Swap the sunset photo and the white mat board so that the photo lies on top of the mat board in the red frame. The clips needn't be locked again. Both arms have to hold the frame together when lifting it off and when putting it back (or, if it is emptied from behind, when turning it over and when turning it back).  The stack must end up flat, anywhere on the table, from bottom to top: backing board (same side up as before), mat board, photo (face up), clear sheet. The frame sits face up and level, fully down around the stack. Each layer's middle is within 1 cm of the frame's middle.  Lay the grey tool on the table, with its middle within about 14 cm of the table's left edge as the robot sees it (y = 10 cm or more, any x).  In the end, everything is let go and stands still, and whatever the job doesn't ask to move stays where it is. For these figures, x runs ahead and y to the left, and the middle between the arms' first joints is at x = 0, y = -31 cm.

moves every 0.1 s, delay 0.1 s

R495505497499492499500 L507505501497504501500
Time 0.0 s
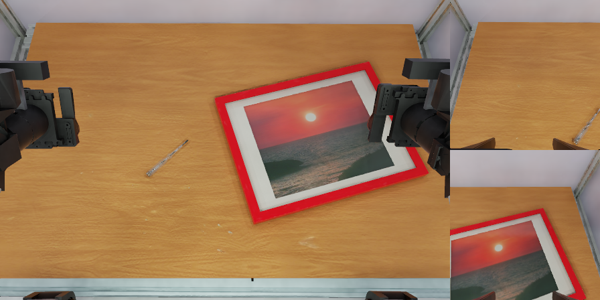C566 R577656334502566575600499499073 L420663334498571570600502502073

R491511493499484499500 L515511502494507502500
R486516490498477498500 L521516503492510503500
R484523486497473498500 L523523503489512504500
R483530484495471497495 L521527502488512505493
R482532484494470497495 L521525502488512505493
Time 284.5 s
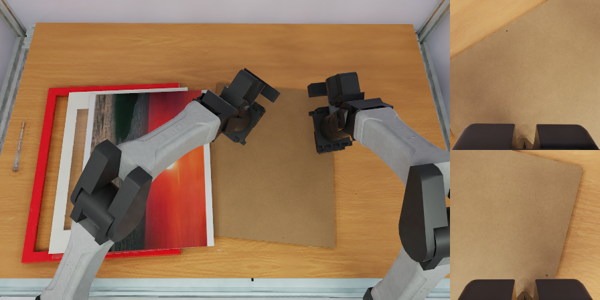C566 R559712343492594532599503515000 L511712354533586540576501435000

L498501496
L498500496
R500481500 L497481496
R500461502 L496463496
R491448522503501500500 L484447489
R481438552511501502500 L476433488503501497500
R481451548512501502500 L482433494506501495514
R478470538510501502500 L478432499508498493507
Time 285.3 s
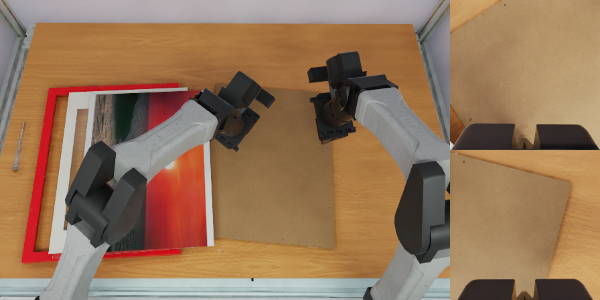C566 R558701348494596529599502516000 L504710348526591532576501435000

R476483532509502502500 L474440500507496493506
R471485539511503502500 L465449495504495495495
R475482534511503502500 L473453498504496495506
R474478537513503503500 L471456497503494495506
R474478540514503503500 L469458496503493495506
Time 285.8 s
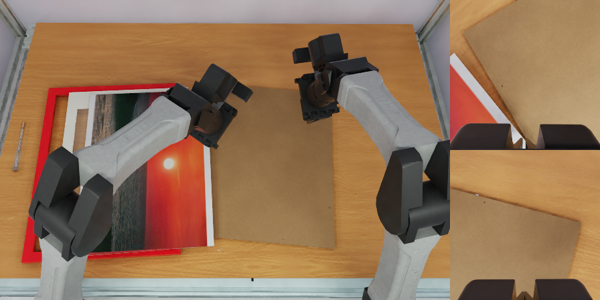C566 R551701360494593535599501517000 L492702345523592533580501440004

R470478545514503503500 L463460495501491495505
R475480534511503503500 L471460499502492495500
R474480534512503503500 L472461499503492494505
R474478538513503503500 L470462496502492494505
R470477544514503504500 L464463493501491495500
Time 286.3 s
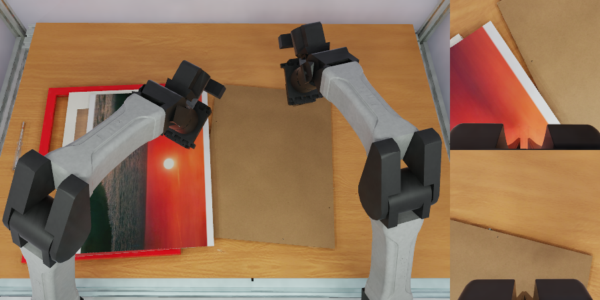C566 R543702373494589545599499516000 L478701342517594529586500449011

R474477535512502504500 L472463497503492495500
R474478534512503504500 L473464497504492495505
R472478537513503504500 L471465496503492495505
R469479542514503504500 L464466494502490496500
R473479532512502503500 L471466498503492495500
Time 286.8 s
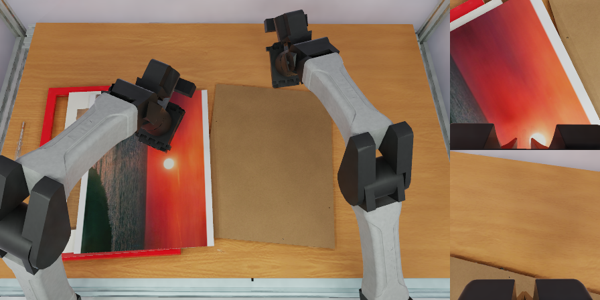C566 R534702388493583555599499515000 L463700339512596525592499460017

R480493521509502503500 L471466497503492496505
R485505515507502503500 L469467495503492496505
R487516514506502503500 L463468494502491496500
R491517505502502502500 L473468498504493496500
R493512498 L473469498504493497506
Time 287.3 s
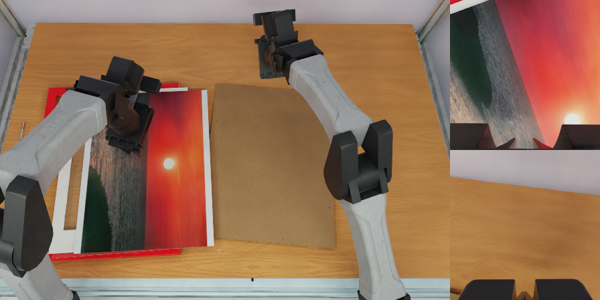C566 R529706397492577563599499514000 L448699336507598519596498473022

R493499497 L470470495504493497506
R492488500502501502500 L462470494503492498500
R491486501503501503500 L471470497505494498500
R491486501503501503500 L472470498505495498500
R492486500502501503500 L469471496504495499500
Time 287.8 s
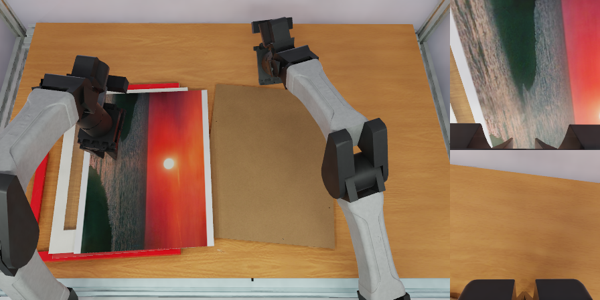C566 R528711396493578562599498514000 L434699334504599514599498486027

R496487500 L460471495503492499500
R499488501 L470471499505495499500
R500488502 L471472500505495500509
R500488502 L468473500505494500509
R500488502 L463473501505493501505
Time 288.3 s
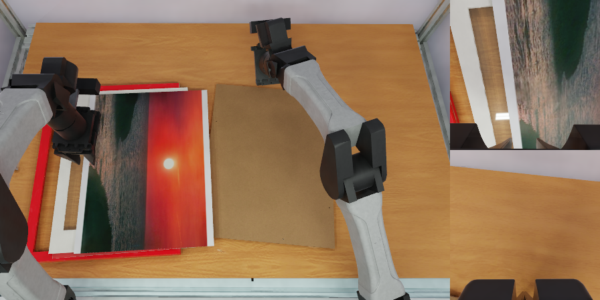C566 R527711396492578562599500513000 L422698330502600507600498497034

R500487503 L467473504506494501500
R500488503 L478481507507497501500
R500488503 L486487510507500501500
R500490503 L489492508506500501500
R500494502 L490495507506500501500
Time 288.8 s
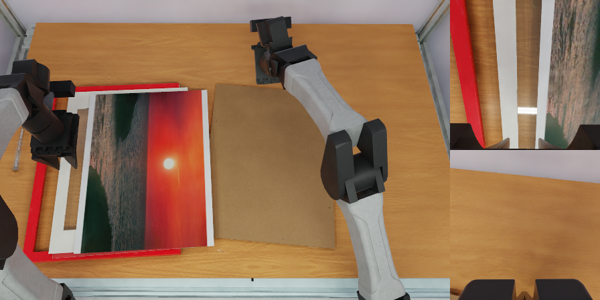C566 R527709396492578562599500513000 L412698328501600505600498505036

R500497502 L491496504505500501500
L491495503504500501500
L491494504504500501500
L491494504504500501500
R501502500 L491494504504500501500
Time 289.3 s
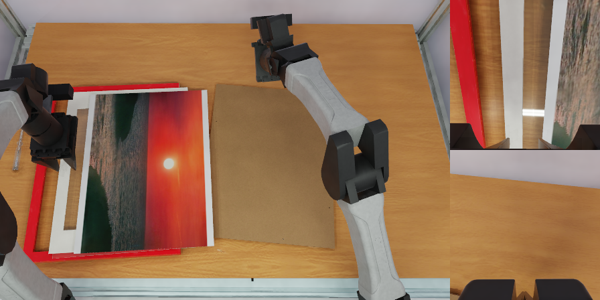C566 R527708396492577563599500513000 L410702328501600505600498507036

R501503500 L492492504505500501500
R500502500 L494490504505501501500
R500502500 L495487504505501501500
R500502500 L495486505505501501500
R500503500 L495485506505501502500
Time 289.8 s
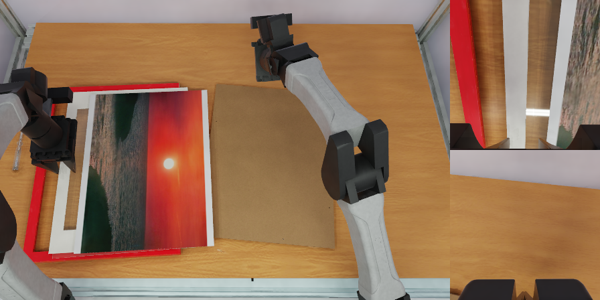C566 R527707397492577563599500513000 L410704327501600504600498507036

R500503499 L495485506505501501500
R500503499 L495485506505500501500
R501503499 L496486506505500501500
R501503499 L498486507505500501500
R500503499 L499487507505500501500
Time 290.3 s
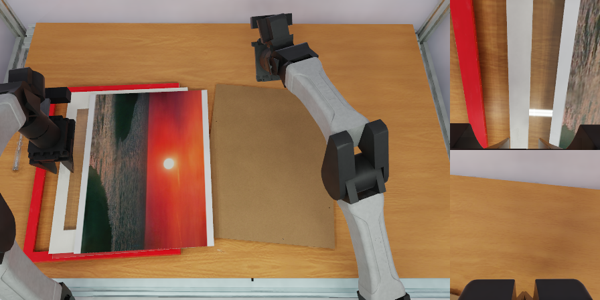C566 R527707397492577563599500513000 L408703327501600505600499507036

R500503499 L499490506504500501500
R500503499 L500495503
R500503499
R500503499
R501503499
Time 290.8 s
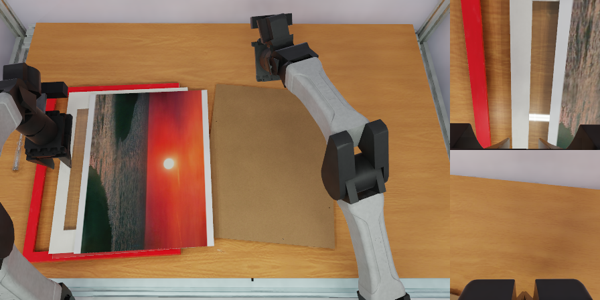C566 R527707397492577563599500513000 L408700329500600509600499506036

R501507499
R500512499
R500512498
R501516496
R502517496
R501517496
R501518495498500498500
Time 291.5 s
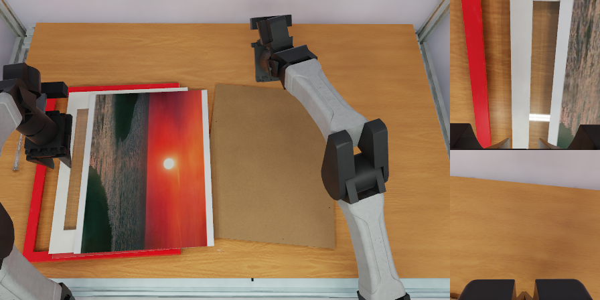C566 R526709397491576565599501513000 L408700329500600509600499506036

R502519495
R501518496
R502516495
R502513496
R502512496
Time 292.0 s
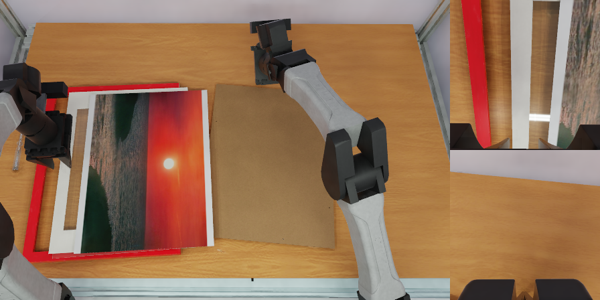C566 R526711397491576565599501513000 L408700329500600509600499506036

R502512496
R501511496
R502512496
R501510496
R501509497
R501506499
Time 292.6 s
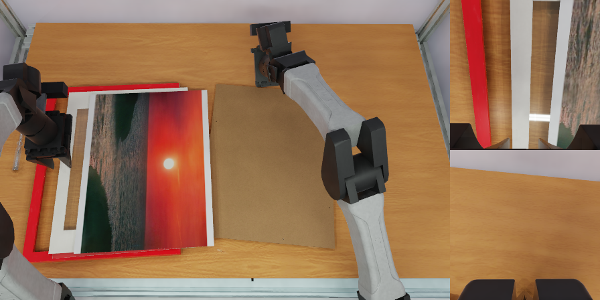C566 R527713396492577564599500513000 L408700329500600509600499506036

R500505499
R500505499
R500505499
R500505499
R500505499
R500505499
R500505499
R500504499
R500504499
R500504499
R498495496501500500500
R496487492502500501500
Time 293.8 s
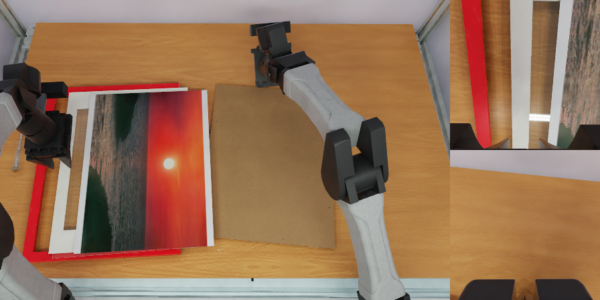C566 R527713396492576564599499513000 L408700329500600509600499506036

R494487488
R493488484
R491488480
R489488479498499502500
R487488478497499502500
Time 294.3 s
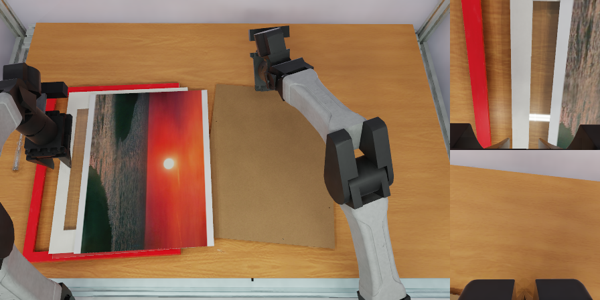C566 R527713394494575566599497512000 L408700329500600509600499506036

R485488478497499503500
R484489477496499504500
R485489477496499504500
R485490477496500504500
R486490477496500504500
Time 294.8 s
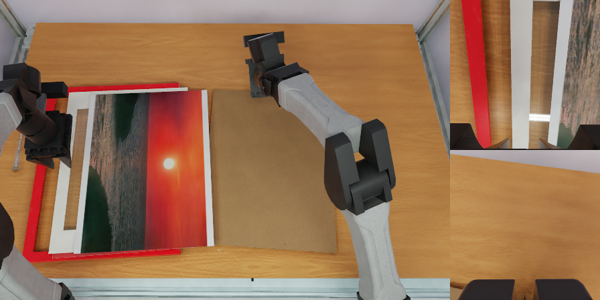C566 R524712388495576564599496512000 L408700329500600509600499506036

R487490481496500504500
R488491482496499504500
R489491483496499504500
R489491482496499504500
R488491482497499504500
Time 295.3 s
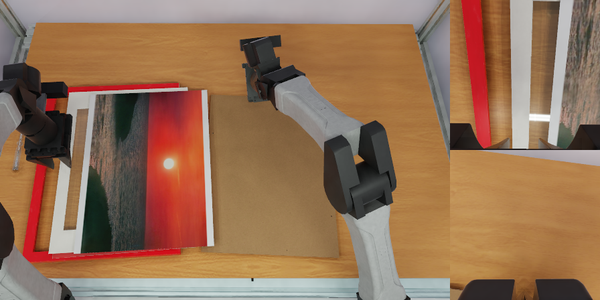C566 R522712385496578563599496512000 L408700329500600509600499506036

R489494484496499504500
R491497486496499504500
R492496489497499504500
R492496489497499504500
R492496489497499504500
R492496489497499504500
R492496489497499504500
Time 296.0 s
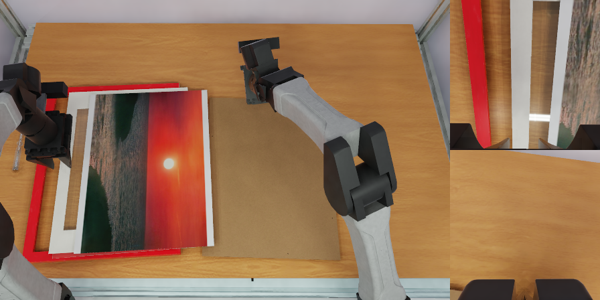C566 R522712383496578562599496512000 L408700329500600509600499506036

R492496490497499503500
R493496493498499503500
R495496497
R498495500
R500495501
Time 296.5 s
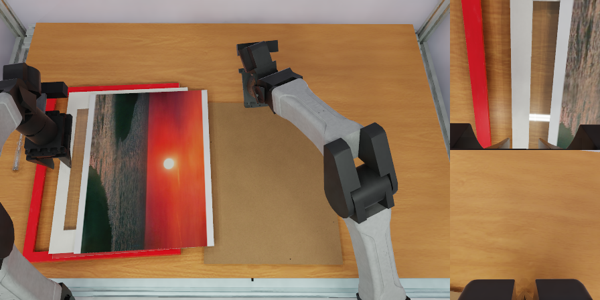C566 R520712380493580559599499513000 L408700329500600509600499506036

R500495502
R501495503
R501495503
R501496503
R501496503
R501496503
R501496502
R501496502
R500489500499500500500
R500483499498500499500
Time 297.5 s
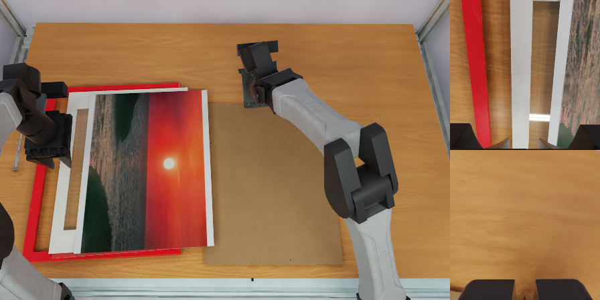C566 R519712379493581559599499513000 L408700329500600509600499506036

R498483496497500499500
R495485499499500500500
R493487500500501501500
R493487502501501502500
R494487505503501502500
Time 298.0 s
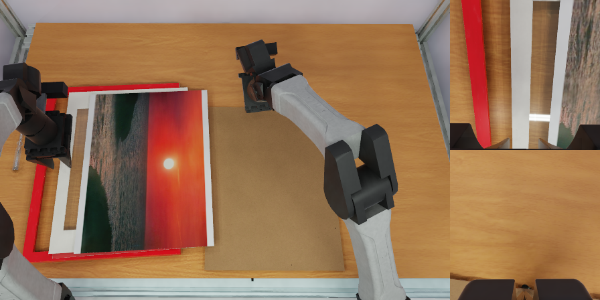C566 R520712373495586550599497514000 L408700329500600509600499506036

R495489506503501502500
R495492505503501501500
R495494504502501501500
R495495503
R496495504
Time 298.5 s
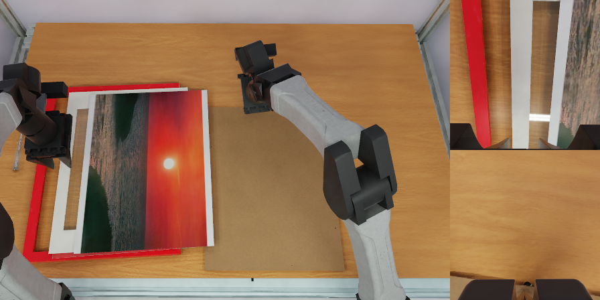C566 R520712372495587549599498514000 L408700329500600509600499506036

R496495504
R496495504
R496495504
R496495504
R496495504
R497495504
R500495505
R501495506
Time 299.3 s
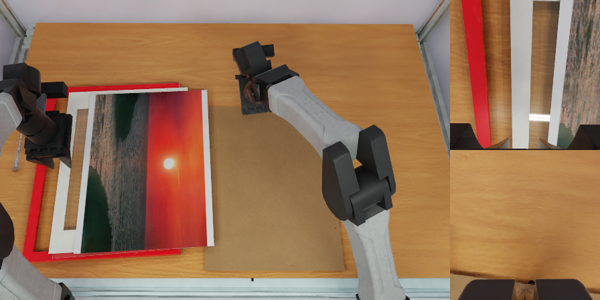C566 R518712372494587549599499514000 L408700329500600509600499507036

R501495506
R501495506
R501497505
R502499503
R502500502
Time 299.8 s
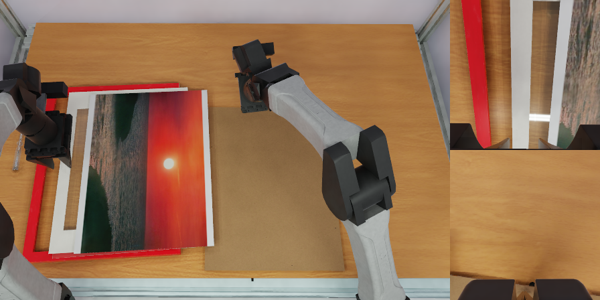C566 R518710373494586550599499514000 L408700329500600509600499507036

R502501501
hold
R502504500499500500500
R503507500
R504510499498500500500
R505513498496500500500
R506514497496500499500
R507517497495500499500
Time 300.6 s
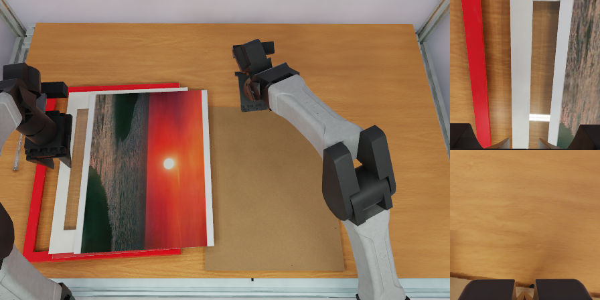C566 R518710374494586551599499513000 L408700329500600509600499507036

R507519496495500499500
R506520496495499499500
R506520495494499499500
R505520495495499498500
R505520495495500498500
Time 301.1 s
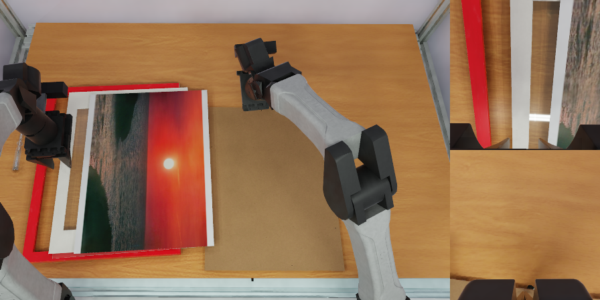C566 R518710374493586551599500513000 L408700329500600509600499507036

R505520495495500498500
R505520495495499498500
R505518496495499498500
R504513496496499499500
R504513496497500498500
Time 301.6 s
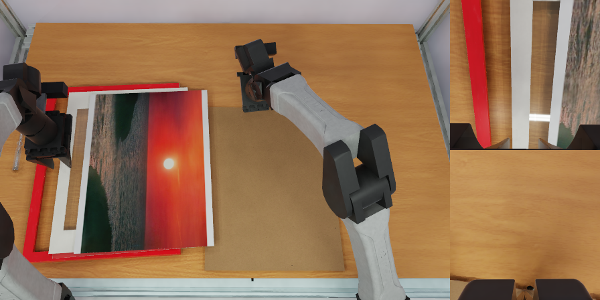C566 R519712374493587550599500513000 L408700329500600509600499507036

R504513496497500498500
R504513496497500498500
R504513496497500498500
R503512496497500498500
R503512496497500499500
R503512496497500499500
R503512496497500499500
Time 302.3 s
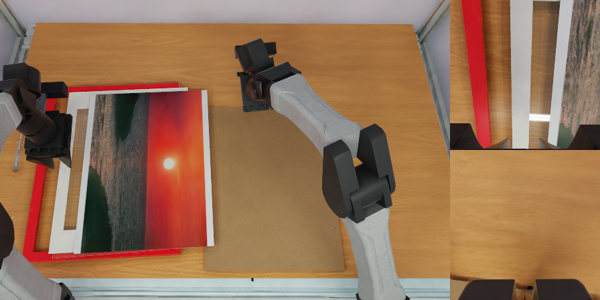C566 R519712374493587549599501513000 L408700329500600509600499507036

R503512496497500498500
R503512496497500498500
R504512497
R503512496
R503512496
R504512499499500499500
R505512502500500499500
R505512505501500499500
R506512506
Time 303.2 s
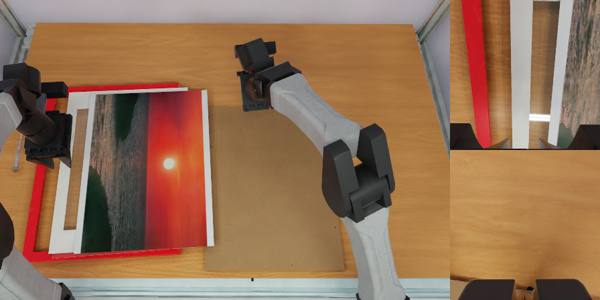C566 R519712374492586550599501514000 L408700329500600509600499507036

R506512506501501498500
R507512507502501498500
R507512509503501498500
R508512508502501498500
R509513506502501497500
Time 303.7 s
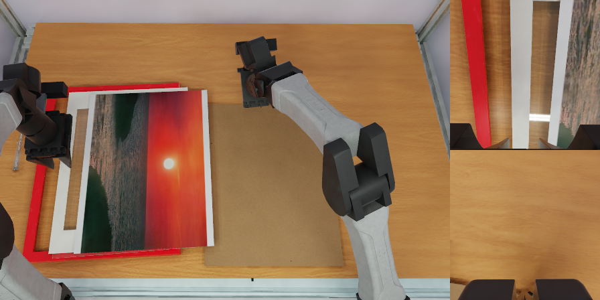C566 R518712378491584554599502515000 L408700329500600509600499507036

R509513506502501497500
R510513503501502497500
R500500500500500500500
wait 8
R498482505
R497464510
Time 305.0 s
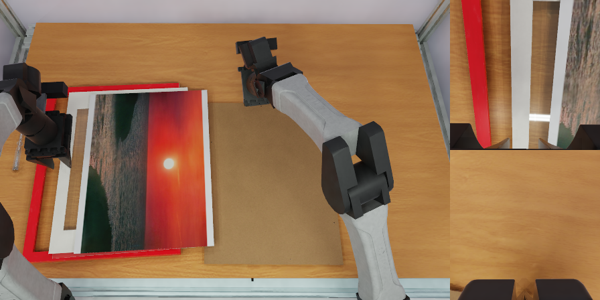C566 R519713380491583555599501515000 L408700329500600509600499507036

R498452499499500500500
R498441488500500501500
R497449475498501502500
R496454472499501503500
R494453474501501504500
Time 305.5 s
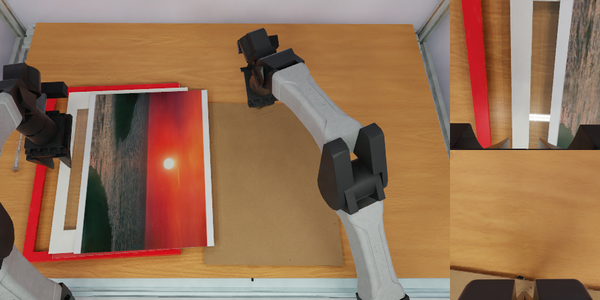C566 R523710373497591542599497515000 L408700329500600509600499507036

R493456473501501504500
R491462477501501504500
R489470480501500504500
R488474482502500504500
R489475484502500504500
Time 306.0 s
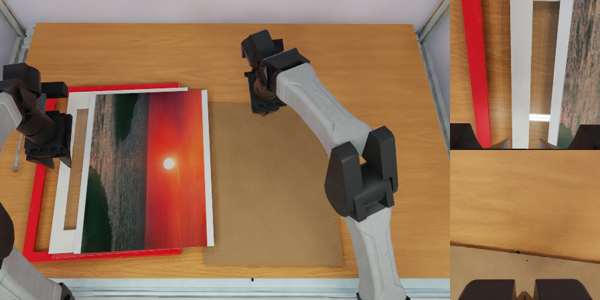C566 R524707366499593536599496513000 L408700329500600509600499507036

R488473486503500504500
R488470488504500504500
R489470488504500504500
R489470489504500504500
R489470490505500505500
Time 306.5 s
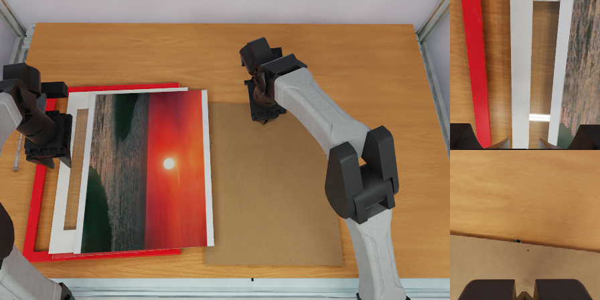C566 R525709362500595532599496512000 L408700329500600509600499507036

R488469492505499505500
R487467495506499505500
R487466498507499505500
R487466498507499505500
R487466498507499505500
R487466498507499505500
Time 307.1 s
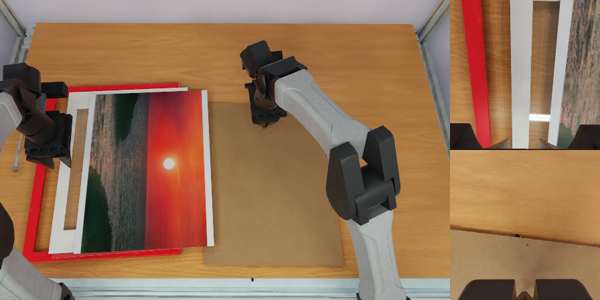C566 R525710360500595530599496512000 L408700329500600509600499507036

R488468499506500505500
R493476500505500504500
R498487501503501502500
R501496500
R501502500
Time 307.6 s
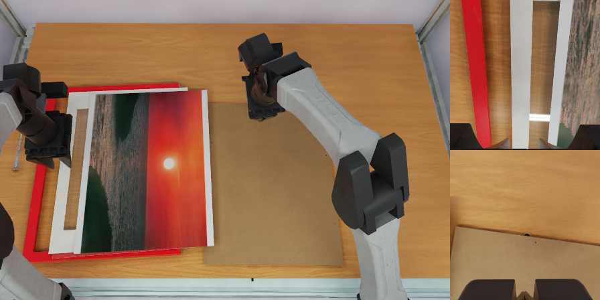C566 R522701360496593536599500513000 L408700329500600509600499507036

R501503500
R501502500
R501502500
R501502500
R501502500
R501502500
R500502500
R500502500
R500502500
R500502502501492502514
R499502504503484505509
R500501504503477506513
R501494503504474507500
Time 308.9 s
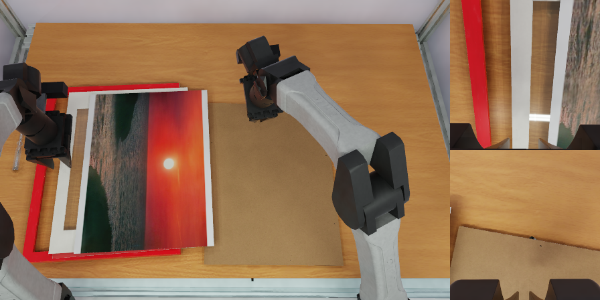C566 R520704360491593536598502520011 L408700329500600509600499507036

R502487508506473509511
R502484509507472510507
R501486508507471510512
R500488506507471509508
R499490506508471509512
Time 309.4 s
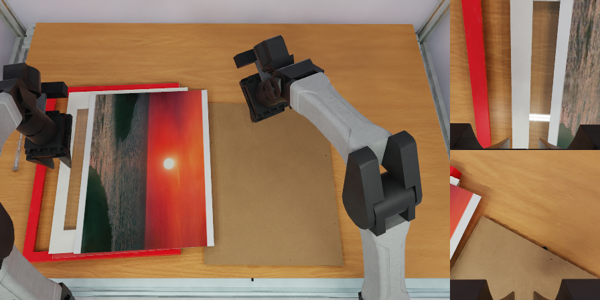C566 R520704362469589534586511549026 L408700329500600509600499507036

R499489506508471510507
R499489507508471510512
R499489508508470510507
R499490509509470510512
R497491512509471511507
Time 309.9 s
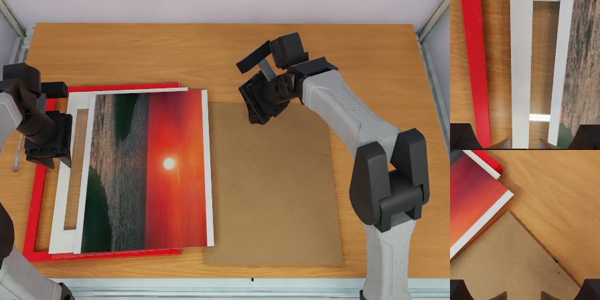C566 R520703363449583525564517575044 L408700329500600509600499507036

R496495514510471511512
R497501513509471510507
R498504512508471510512
R498503514509471511507
R497502515511471512512
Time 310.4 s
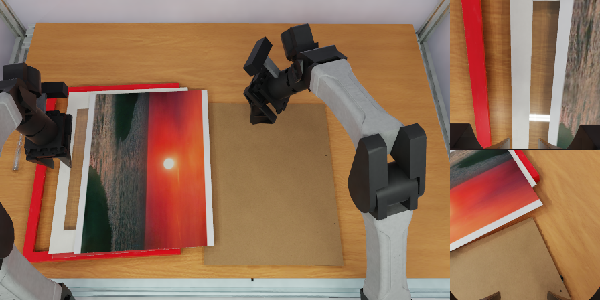C566 R519701364434575508533519593062 L408700329500600509600499507036

R497501516512472512507
R498506517511478509506
R498511520511484507500
R500512517508489504500
R502512514506494502500
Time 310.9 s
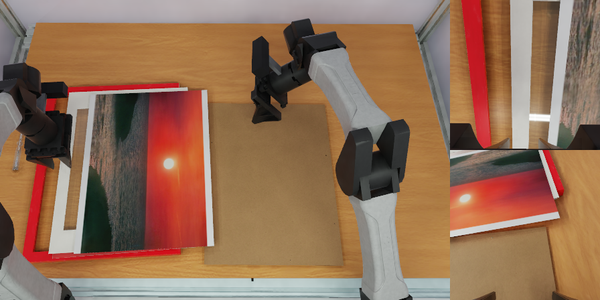C566 R518702367426567493504515599072 L408700329500600509600499507036

R503512513505497501500
R504512512504498501500
R504514511503499500500
R504516511
R504514511
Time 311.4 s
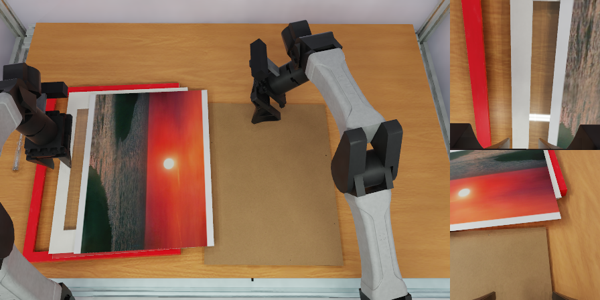C566 R517705368426567492500512599072 L408700329500600509600499507036

R505511510
R505509509
R504507509
R505506509
R505506509
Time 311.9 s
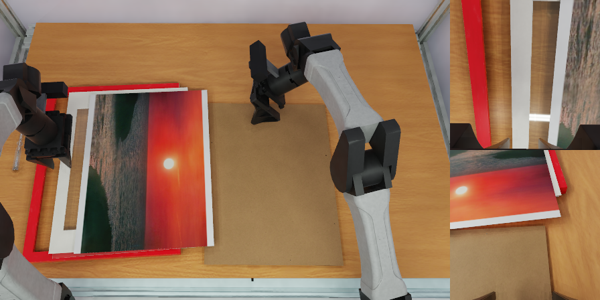C566 R517706369426567492500512599072 L408700329500600509600499507036

R505506508
R503505505
R501502502
hold
hold
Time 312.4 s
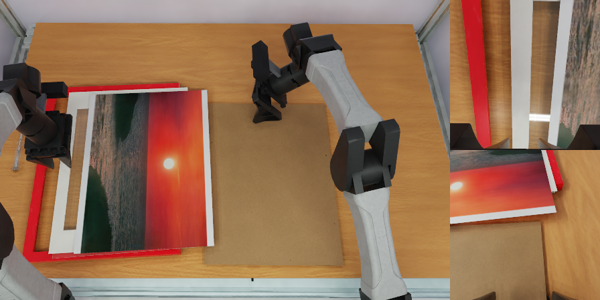C566 R519708370426567493500511599072 L408700329500600509600499507036

hold
hold
hold
R501505501
R503508503
R503508502
